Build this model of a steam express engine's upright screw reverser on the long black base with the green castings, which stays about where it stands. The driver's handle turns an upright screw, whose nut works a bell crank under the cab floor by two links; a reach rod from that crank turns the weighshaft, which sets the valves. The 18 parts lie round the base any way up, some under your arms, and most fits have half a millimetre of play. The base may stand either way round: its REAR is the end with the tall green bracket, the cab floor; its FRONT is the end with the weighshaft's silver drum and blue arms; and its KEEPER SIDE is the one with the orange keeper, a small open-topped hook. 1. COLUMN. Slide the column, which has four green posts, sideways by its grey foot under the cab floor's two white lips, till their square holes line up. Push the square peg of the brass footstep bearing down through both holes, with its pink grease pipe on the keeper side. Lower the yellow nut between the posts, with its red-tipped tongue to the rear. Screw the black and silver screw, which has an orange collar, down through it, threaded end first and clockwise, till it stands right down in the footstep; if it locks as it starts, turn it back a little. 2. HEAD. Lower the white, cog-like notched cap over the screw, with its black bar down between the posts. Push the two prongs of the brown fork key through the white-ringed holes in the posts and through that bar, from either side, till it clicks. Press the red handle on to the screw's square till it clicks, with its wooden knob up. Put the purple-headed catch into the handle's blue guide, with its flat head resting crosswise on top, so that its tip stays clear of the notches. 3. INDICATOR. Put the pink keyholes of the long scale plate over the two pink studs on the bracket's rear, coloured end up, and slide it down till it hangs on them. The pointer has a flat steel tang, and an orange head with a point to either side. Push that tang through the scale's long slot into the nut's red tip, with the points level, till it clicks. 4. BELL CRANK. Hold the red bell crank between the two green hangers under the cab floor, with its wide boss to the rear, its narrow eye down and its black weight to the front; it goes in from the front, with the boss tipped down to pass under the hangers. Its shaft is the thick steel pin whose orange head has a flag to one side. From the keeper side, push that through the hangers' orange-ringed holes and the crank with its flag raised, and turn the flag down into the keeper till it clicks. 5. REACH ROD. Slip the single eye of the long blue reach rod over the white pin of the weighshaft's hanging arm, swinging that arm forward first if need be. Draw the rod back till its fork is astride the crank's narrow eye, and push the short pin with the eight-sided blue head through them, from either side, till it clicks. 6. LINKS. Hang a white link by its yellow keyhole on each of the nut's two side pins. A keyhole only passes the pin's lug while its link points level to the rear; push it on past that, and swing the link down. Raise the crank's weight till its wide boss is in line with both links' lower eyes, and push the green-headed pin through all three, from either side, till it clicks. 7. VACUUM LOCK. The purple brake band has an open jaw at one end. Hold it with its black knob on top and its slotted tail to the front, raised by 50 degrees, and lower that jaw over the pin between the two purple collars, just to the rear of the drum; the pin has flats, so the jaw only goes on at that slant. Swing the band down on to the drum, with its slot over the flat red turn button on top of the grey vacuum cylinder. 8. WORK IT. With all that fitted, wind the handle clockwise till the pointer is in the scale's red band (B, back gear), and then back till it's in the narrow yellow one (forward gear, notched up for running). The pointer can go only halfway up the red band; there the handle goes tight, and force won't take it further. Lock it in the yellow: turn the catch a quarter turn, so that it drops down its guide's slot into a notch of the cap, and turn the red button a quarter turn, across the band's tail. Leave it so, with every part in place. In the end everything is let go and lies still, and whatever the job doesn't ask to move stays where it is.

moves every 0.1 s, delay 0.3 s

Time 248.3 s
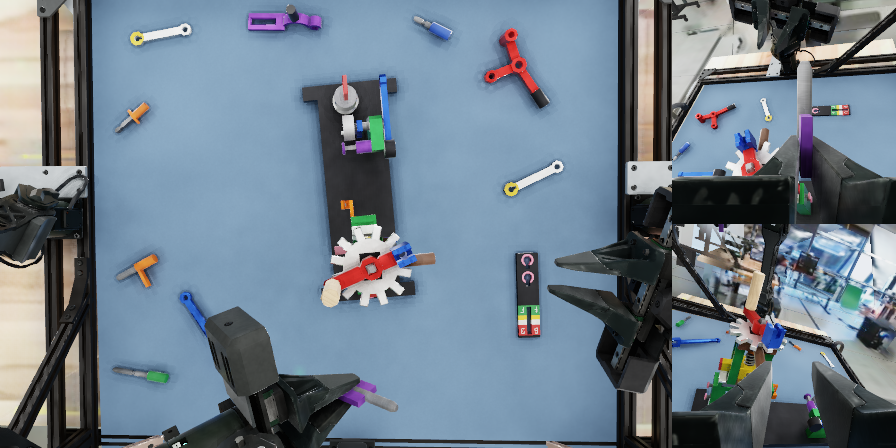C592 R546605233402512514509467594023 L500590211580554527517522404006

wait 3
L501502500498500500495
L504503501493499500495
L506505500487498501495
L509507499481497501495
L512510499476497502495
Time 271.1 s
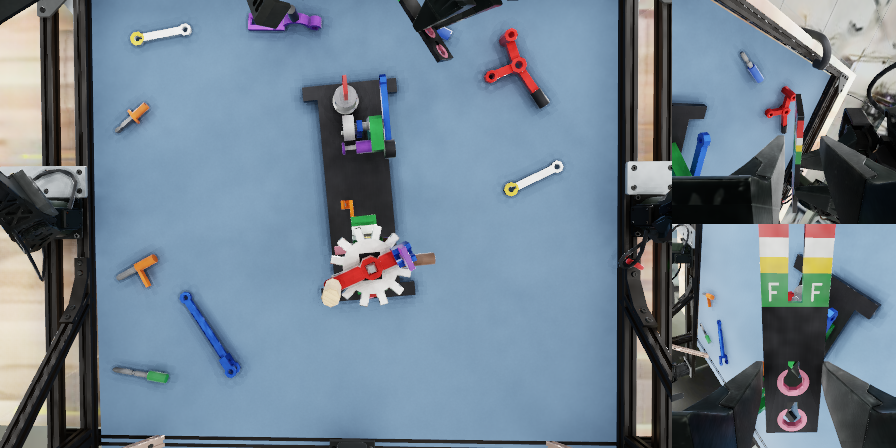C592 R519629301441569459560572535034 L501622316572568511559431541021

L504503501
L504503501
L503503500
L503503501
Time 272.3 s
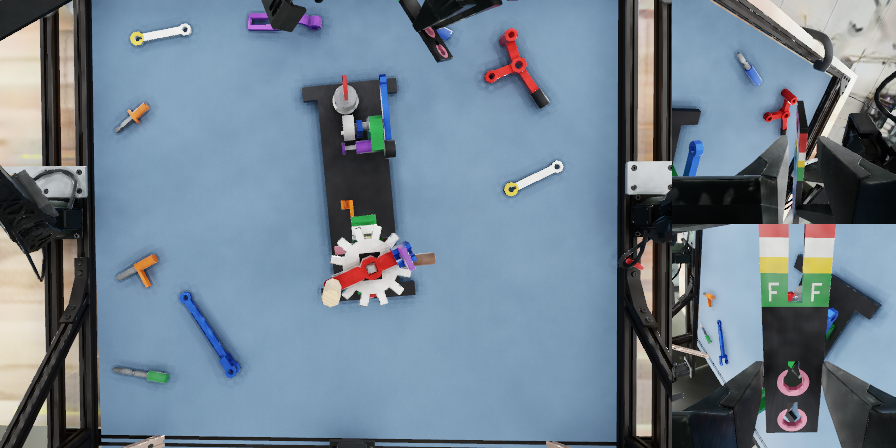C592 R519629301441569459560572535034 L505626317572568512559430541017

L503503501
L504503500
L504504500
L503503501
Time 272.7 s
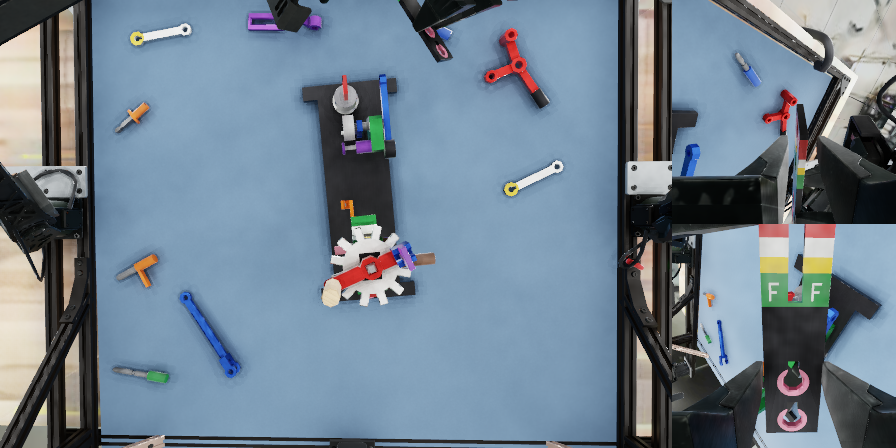C592 R519629301441569459560572535034 L507627318572568512559430541017

L503503501
L504503501
L504504501
L504504500
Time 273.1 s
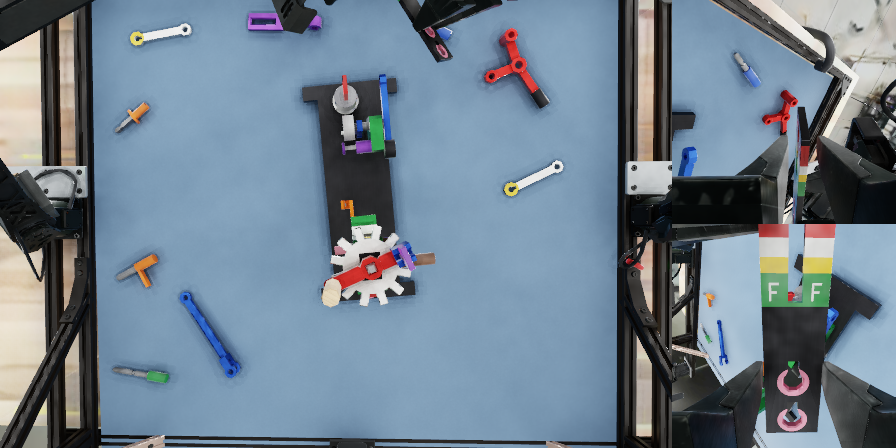C592 R519629301441569459560572535034 L508628318572568512559430541017

L503503500
L501502500
hold
hold
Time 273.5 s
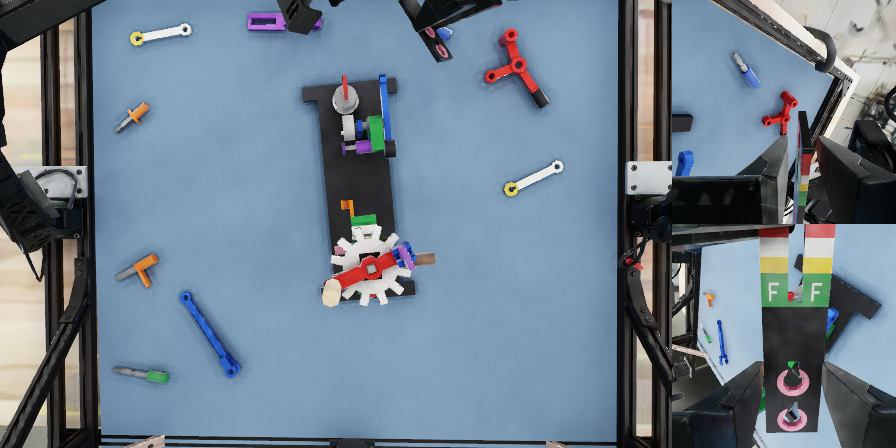C592 R519629301441569459560572535034 L509630318572568512559430541017

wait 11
L500499500500501500483
L500501500499501500483
L500499500500500500493
hold
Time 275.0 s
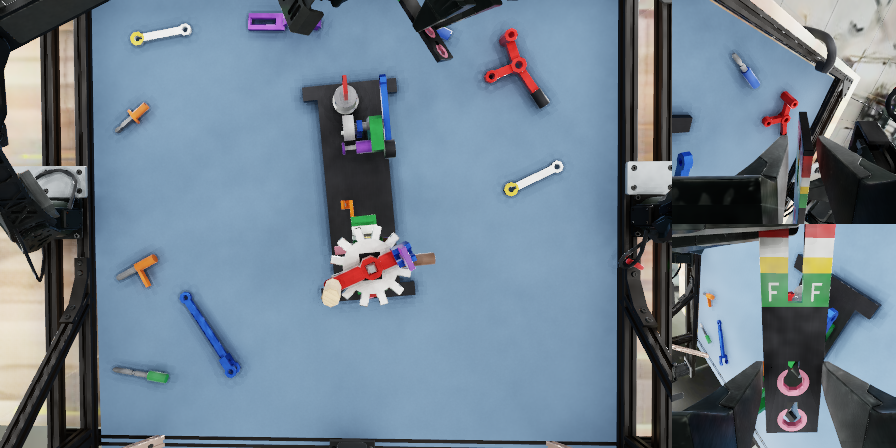C592 R519629301441569459560572535034 L510630318572568511559430541012

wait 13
R500501500500500500516
R500501500500500500516
R500500500500500500515
hold
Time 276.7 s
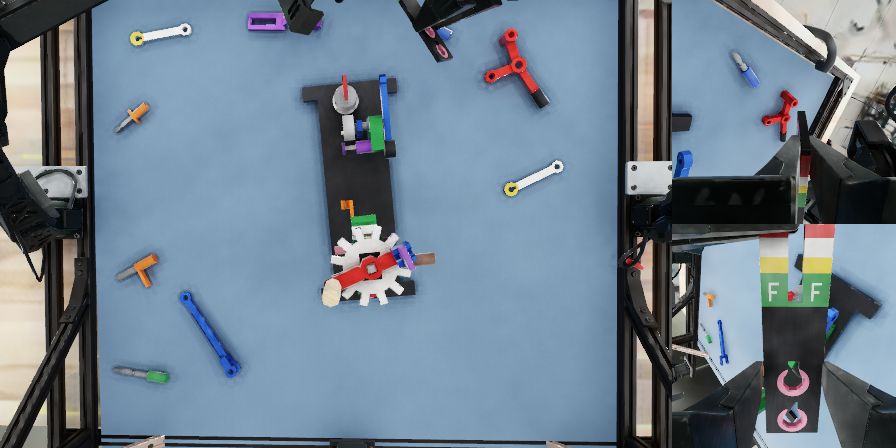C592 R519629301441569459560572535034 L510630318572568511559431541005

hold
hold
hold
R504496502
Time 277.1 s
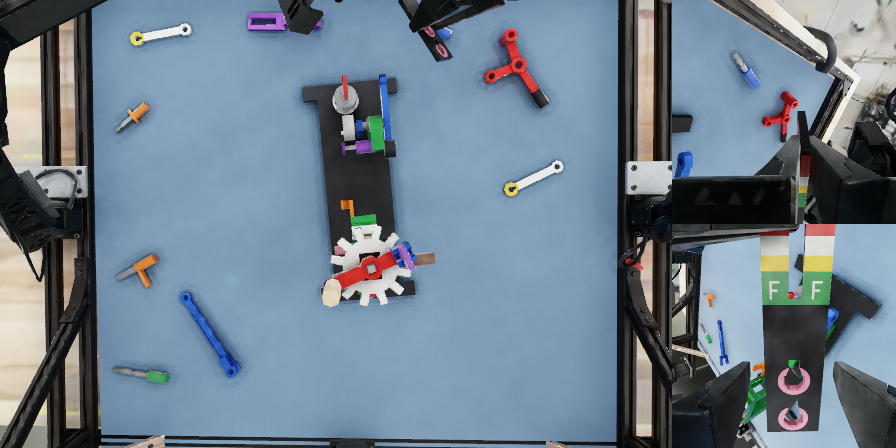C592 R519629301441569459560572535049 L510630318572568511559431541005

R507491505
R509490506
R510490506
R512487508
R515484509
R510489506
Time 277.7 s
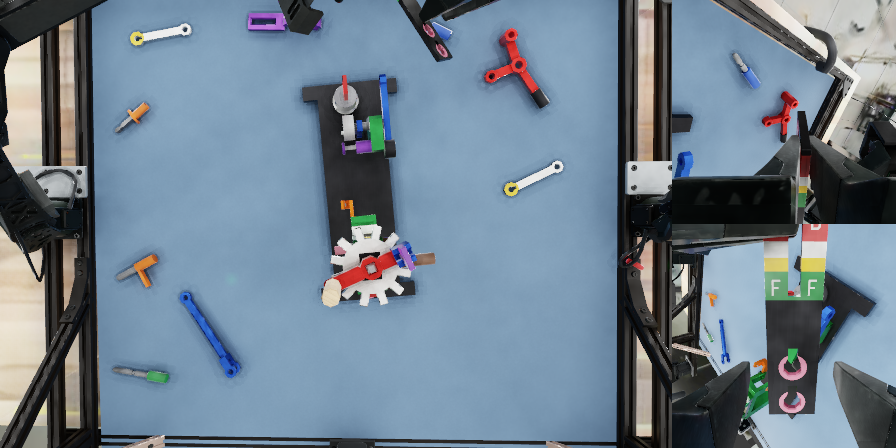C592 R522626303440569459560572535049 L510630318572568511559431541005

R503496502
hold
hold
hold
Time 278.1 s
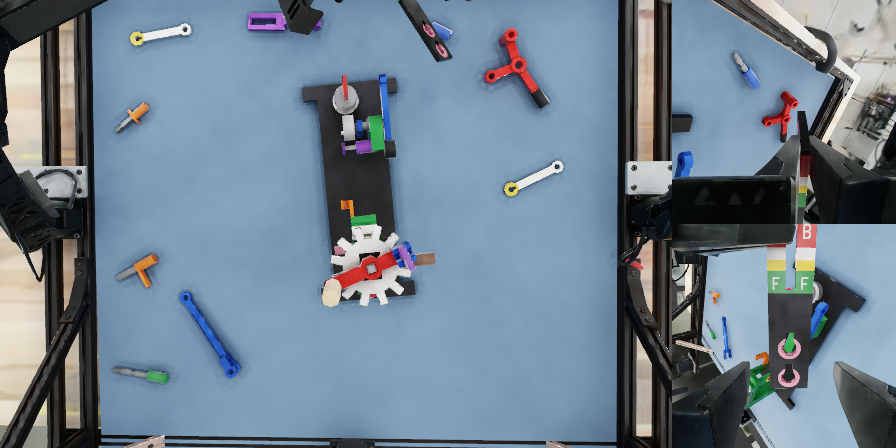C592 R526621306440569459559572536049 L510630318572568511559431541005

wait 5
R499501496501499498500
R498500485503497496500
R497499470506495492500
R498497457509493489500
R500496448512491486500
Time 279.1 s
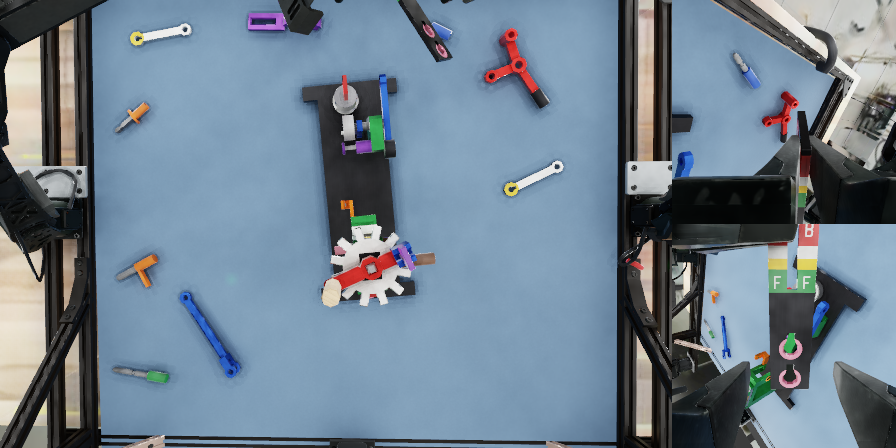C592 R526621304442570459560571537049 L510630318572568511559431541005

R505496443515490486500
R511495442518489487500
R517493445521490488500
R521491451522491491500
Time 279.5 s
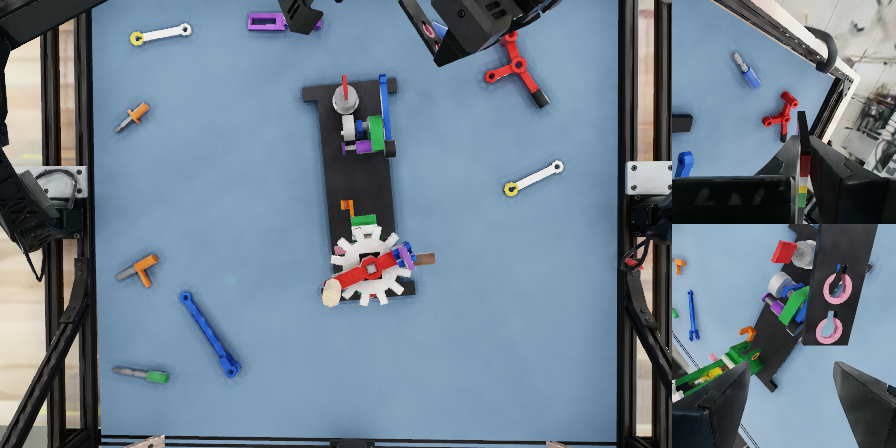C592 R526620287458584465565555553049 L510630318572568511559431541005

R524491458522491494500
R525490466521493497500
R523490473519494498500
R520491481515495500500
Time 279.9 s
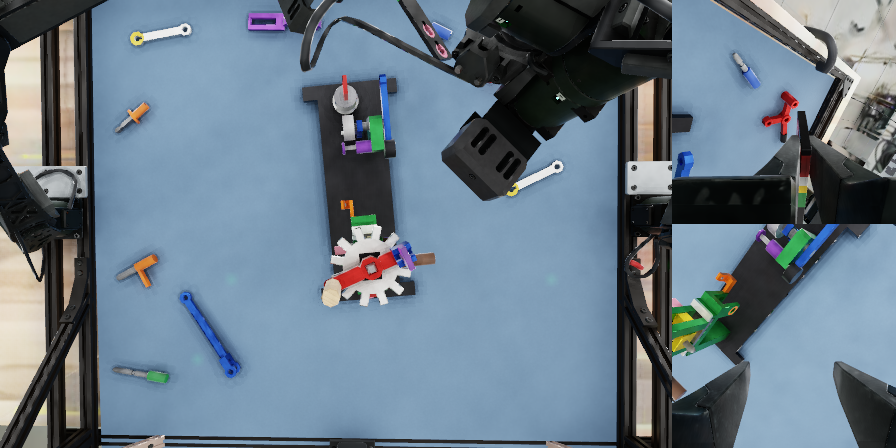C592 R533617265474596486561527574049 L510630318572568511559431541005

R516493488511496501500
R509496493507498501500
R504498498503500501500
hold
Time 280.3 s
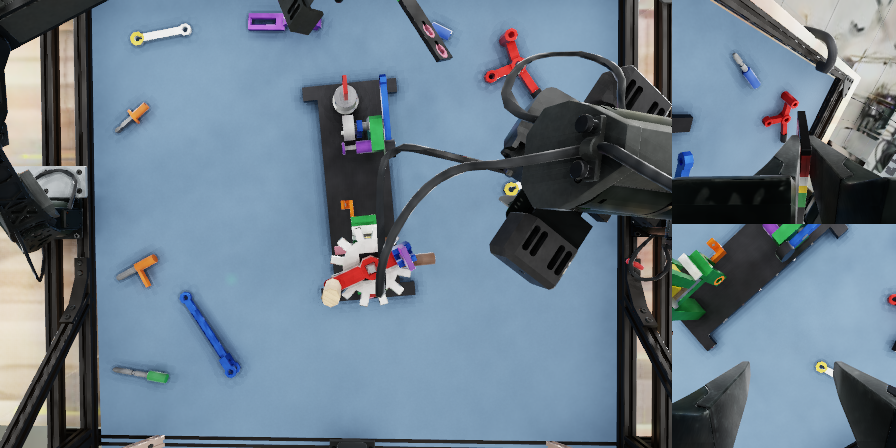C592 R542613255475597508554507584049 L510630318572568511559431541005

hold
hold
hold
R499502499501499499500
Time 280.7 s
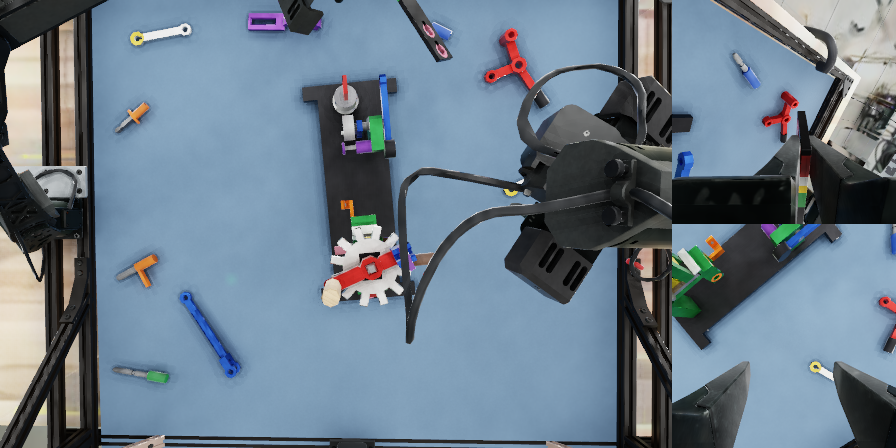C592 R544612254474596512553504584049 L510630318572568511559431541005

R494506495504498499500
R486514491509497498500
R480520485514497498500
R476525478517496499500
R475527470520494501500
R475528463523492504500
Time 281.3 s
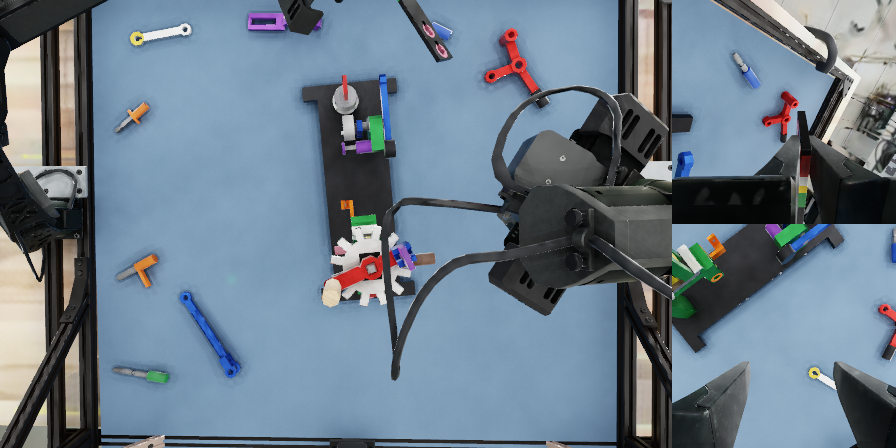C592 R540616251475595519550496586049 L510630318572568511559431541005

R479528455524490507500
R483525448523488511500
R489523443522487514500
R496520442520487517500
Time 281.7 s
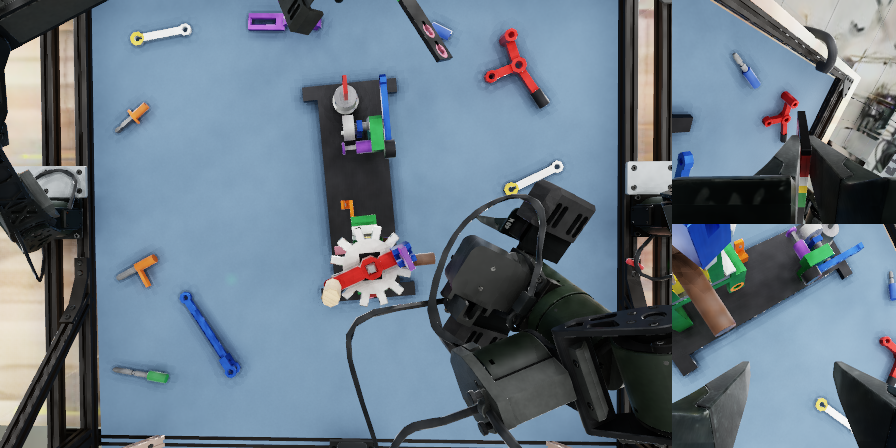C592 R531627238469585542542473586049 L510630318572568511559431541005

R503517444517486517500
R508513449514486517500
R510510457510488515500
R510506467507491512500
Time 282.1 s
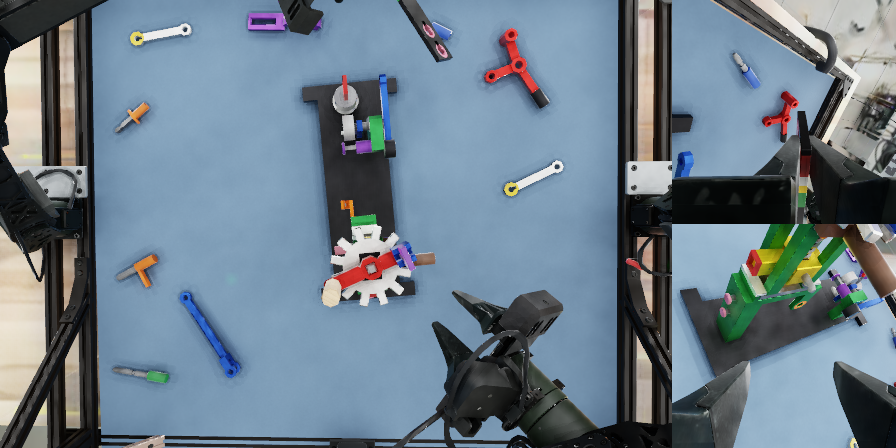C592 R529636215444561556534456583049 L510630318572568511559431541005

R506503482504495507500
R502502493502498503500
hold
hold
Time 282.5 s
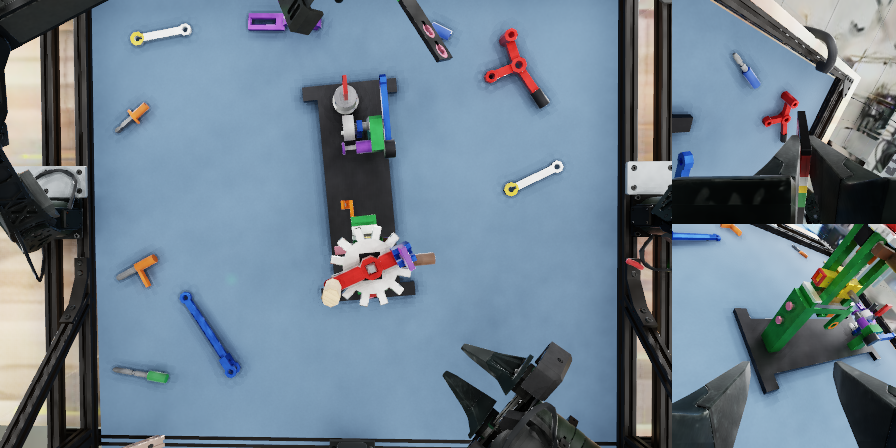C592 R533640200425542552530451582049 L510630318572568511559431541005

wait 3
L503499497502501500496
L509494487507504499496
L516487473514508497496
L521479458521512495496
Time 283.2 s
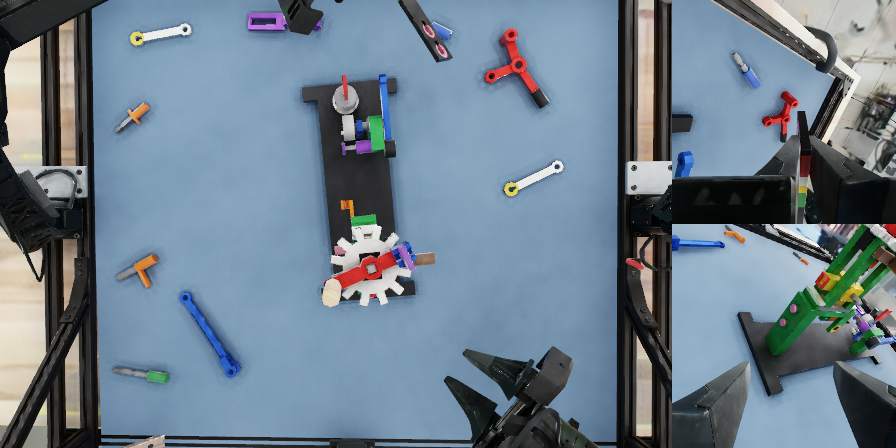C592 R533640199424540551530451582049 L510630318572568511559431541005

L524474445526514494496
L523467434530515492496
L519461424533516489496
L511457417533515487496
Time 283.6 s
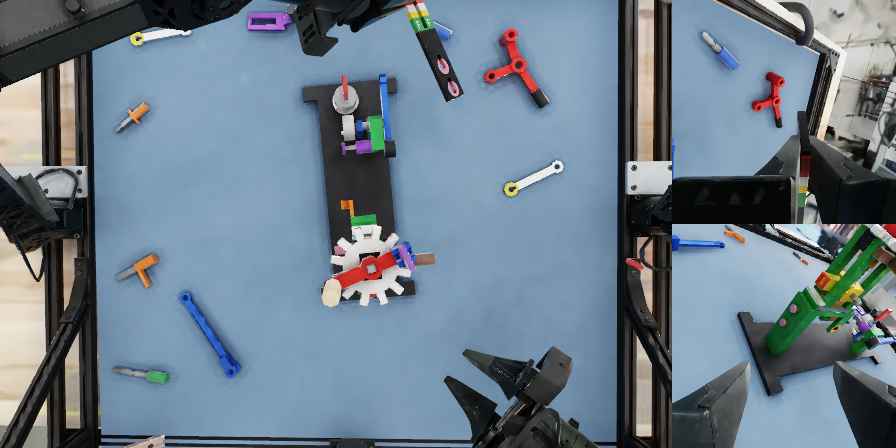C592 R533640199424540551530451582049 L517624305577562516560422517005

L501455412533513485496
L490454412531512484496
L479455415528510483496
L469458424524507483496
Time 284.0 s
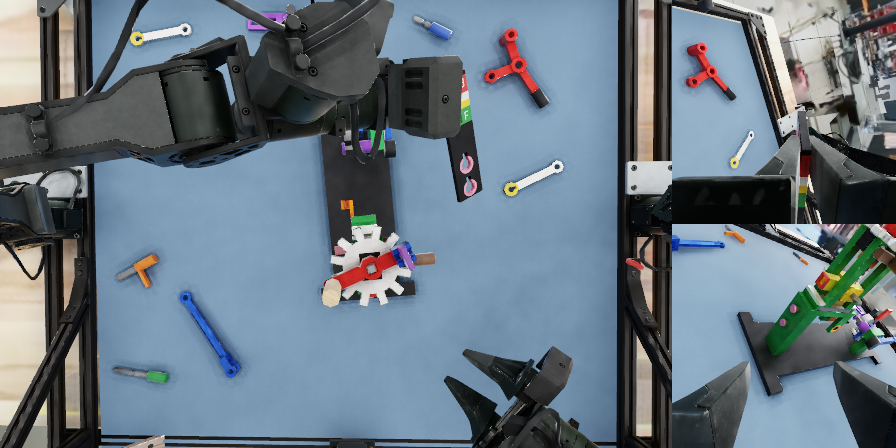C592 R533640199424540551530451582049 L524608274589541521546417468005

L463463431520505483496
L460468443516503484496
L460474456512502487496
L464480467509501490496
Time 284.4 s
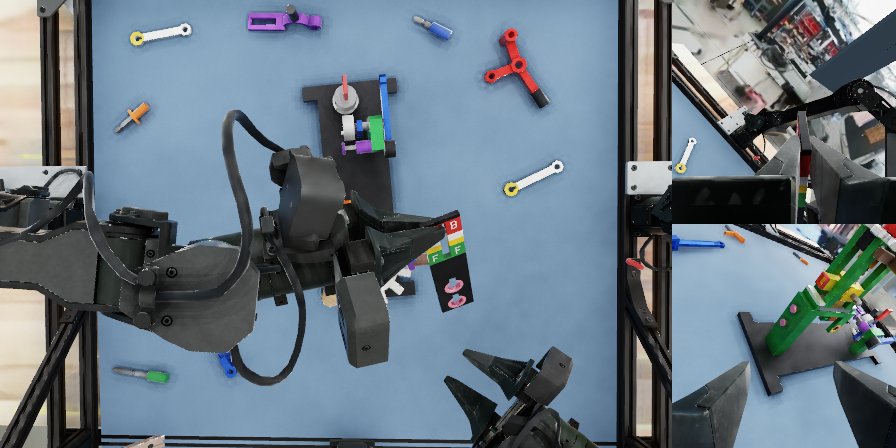C592 R533640199424540551530451582049 L516590240598512518521429433005

L472486477506500493496
L483493488504500496496
L493497496
hold
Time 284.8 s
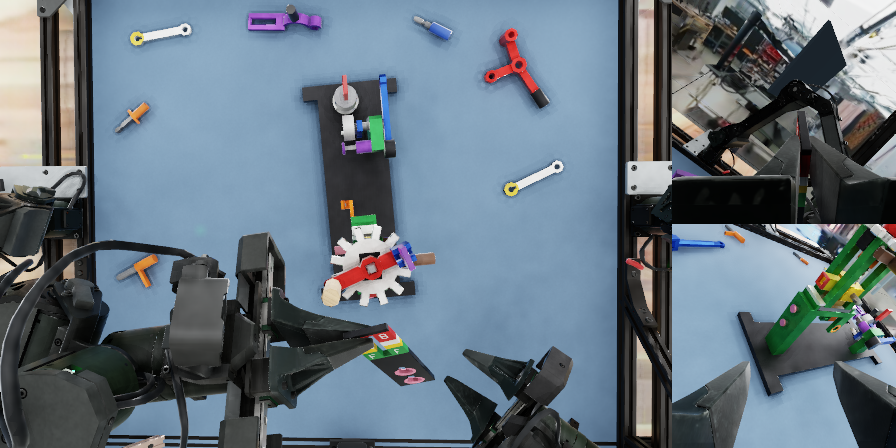C592 R533640199424540551530451582049 L502580223598492515507439421005

hold
hold
hold
L505511497503500503496
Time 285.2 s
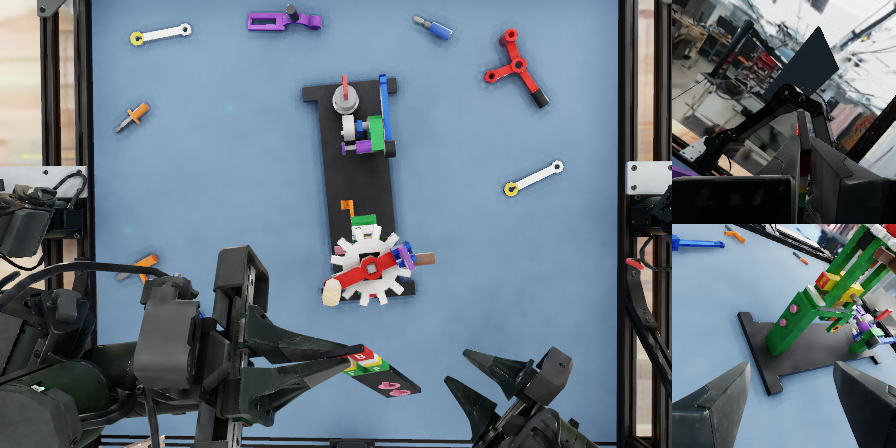C592 R533640199424540551530451582049 L499579221598489515506440420005

L514539492513501510496
L521575487526502518496
L522599486534504524496
L515605488535506525496
L507591493530507521496
L501561497520505514496
